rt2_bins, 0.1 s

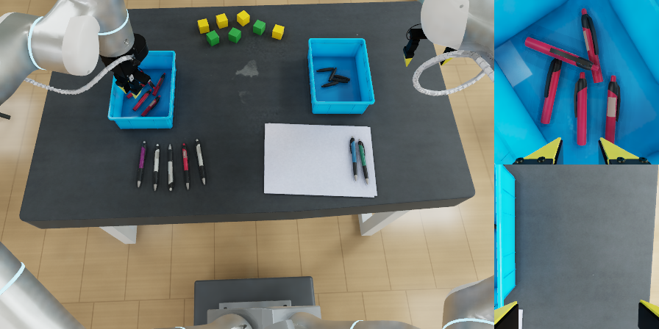R 673 -429 185, 0 0 -100, 0 -100 0, 85. L 668 346 78, 0 0 -100, -54 -84 0, 23. Camera 72 58 967, 38 -3 -92, -3 -100 1

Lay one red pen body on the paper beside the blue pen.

0 128 128 128 128 128 128 0 128 128 125 128 128 128 188
